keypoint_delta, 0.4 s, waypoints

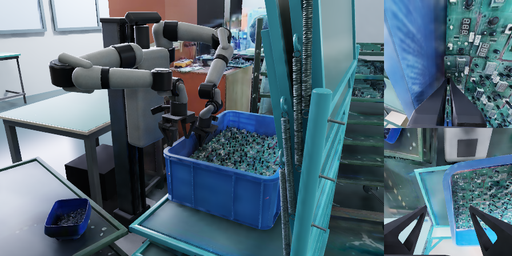R -45 403 991, -1 100 -1, 59 2 81, 89. L 39 519 1223, -12 98 13, 89 16 -43, 5. Camera 666, 0 34 94, 100 0 0

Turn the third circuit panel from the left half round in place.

L500500500512502494486497506
